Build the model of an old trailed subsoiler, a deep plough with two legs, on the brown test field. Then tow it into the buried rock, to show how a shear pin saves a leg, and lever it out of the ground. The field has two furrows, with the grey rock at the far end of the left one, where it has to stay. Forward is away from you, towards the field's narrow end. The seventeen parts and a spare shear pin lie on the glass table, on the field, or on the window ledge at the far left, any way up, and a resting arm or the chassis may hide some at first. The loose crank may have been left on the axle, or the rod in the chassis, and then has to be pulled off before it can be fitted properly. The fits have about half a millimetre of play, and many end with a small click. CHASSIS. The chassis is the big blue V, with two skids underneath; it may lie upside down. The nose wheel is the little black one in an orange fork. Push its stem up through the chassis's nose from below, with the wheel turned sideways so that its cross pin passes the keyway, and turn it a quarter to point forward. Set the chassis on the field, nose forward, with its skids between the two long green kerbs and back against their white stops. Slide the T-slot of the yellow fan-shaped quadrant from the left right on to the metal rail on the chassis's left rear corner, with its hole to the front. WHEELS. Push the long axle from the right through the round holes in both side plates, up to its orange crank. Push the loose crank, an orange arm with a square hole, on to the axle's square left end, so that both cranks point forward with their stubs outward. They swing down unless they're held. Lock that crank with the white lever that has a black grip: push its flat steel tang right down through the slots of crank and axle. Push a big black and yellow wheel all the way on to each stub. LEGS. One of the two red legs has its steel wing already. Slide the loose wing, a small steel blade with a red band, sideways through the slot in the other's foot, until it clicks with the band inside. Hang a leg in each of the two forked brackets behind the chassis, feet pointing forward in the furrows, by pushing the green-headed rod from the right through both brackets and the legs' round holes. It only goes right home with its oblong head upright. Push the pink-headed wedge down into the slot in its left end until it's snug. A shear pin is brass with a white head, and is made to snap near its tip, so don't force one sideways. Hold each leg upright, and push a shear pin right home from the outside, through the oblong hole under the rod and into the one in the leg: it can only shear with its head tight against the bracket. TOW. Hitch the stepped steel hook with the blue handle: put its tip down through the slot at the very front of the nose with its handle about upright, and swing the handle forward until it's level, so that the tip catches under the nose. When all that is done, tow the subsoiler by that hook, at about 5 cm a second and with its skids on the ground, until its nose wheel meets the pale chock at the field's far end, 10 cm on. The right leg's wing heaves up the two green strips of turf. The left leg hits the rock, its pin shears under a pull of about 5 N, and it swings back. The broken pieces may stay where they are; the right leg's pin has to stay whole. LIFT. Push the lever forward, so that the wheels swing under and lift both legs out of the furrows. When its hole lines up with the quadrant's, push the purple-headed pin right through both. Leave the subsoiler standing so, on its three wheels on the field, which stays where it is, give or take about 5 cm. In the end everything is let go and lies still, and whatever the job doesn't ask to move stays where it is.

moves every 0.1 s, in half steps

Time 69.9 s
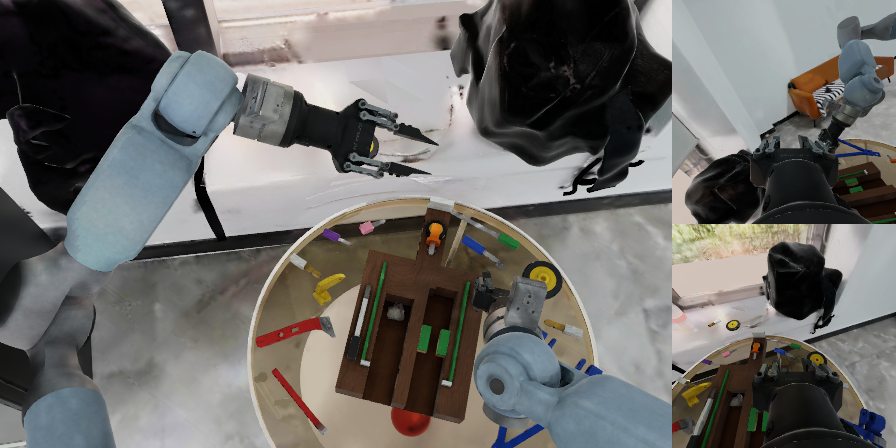C567 R561754339515574566597501477042e612659239 L528688354593535490476540411037e403710309

R451532540 L493500483508514516500
R453528540498502501500 L495498483508514516500e497446520
R453530538 L495500483507514519500e495436521
R450528541498502501500 L488502485509512522500
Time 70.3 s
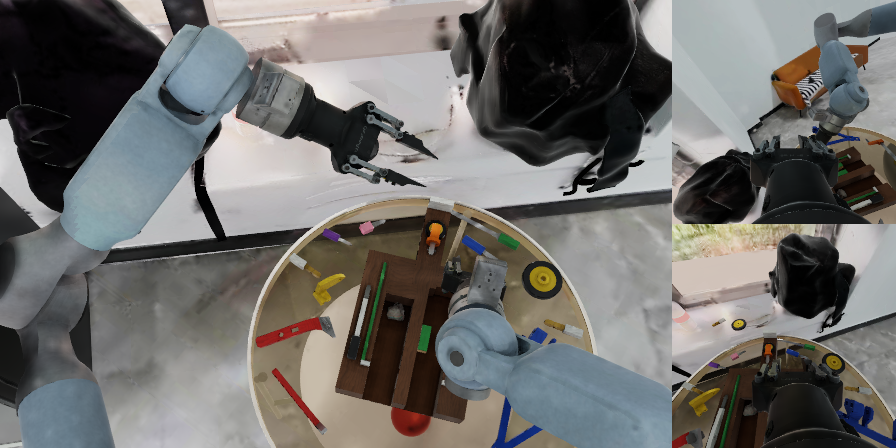C567 R551760347515575564597501476042e604663252 L527688350586547483461540417037e404700313

R451530539 L488500485508512520500
R454528542498500501500 L489500487505510519500
R453530540 L489502487506510521500e501434513
R453528540498502501500 L487502490506510521500e495426510
